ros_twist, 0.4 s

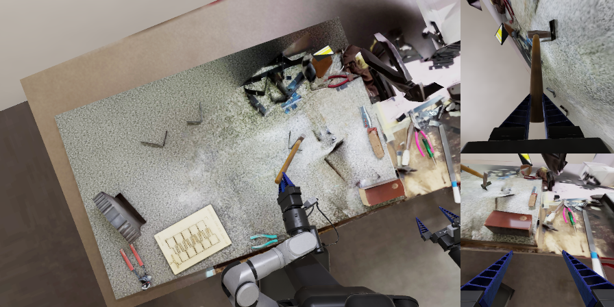R 339 -424 126, 75 29 -59, 38 -92 3, 103. L 524 188 203, 86 9 -51, -50 35 -79, 24. Camera 568 389 1479, 4 0 -100, -4 -100 0

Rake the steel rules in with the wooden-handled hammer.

right_twist: {linear: {x: 0.000, y: 0.000, z: 0.000}, angular: {x: 0.00, y: 0.00, z: 0.00}}
right_gripper: {position: 0.103}
left_twist: {linear: {x: -0.099, y: 0.071, z: 0.036}, angular: {x: 0.17, y: 0.25, z: 0.01}}
left_gripper: {position: 0.000}
